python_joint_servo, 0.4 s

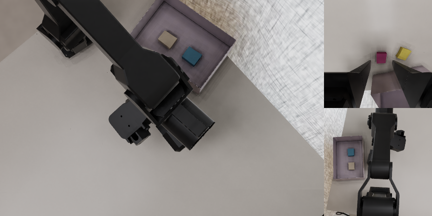R joints 13 82 46 -53 -4 99, 210 61 40, -1 7 -100, -100 -7 1, 50. Camera 345 -28 1002, -13 9 -99, 57 82 0
arm.servo_j([0.221, 1.436, 0.798, -0.929, -0.070, 1.723])
arm.gripper.move(0.050)

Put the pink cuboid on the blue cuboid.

arm.servo_j([0.225, 1.480, 0.733, -0.819, -0.070, 1.736])
arm.gripper.move(0.049)
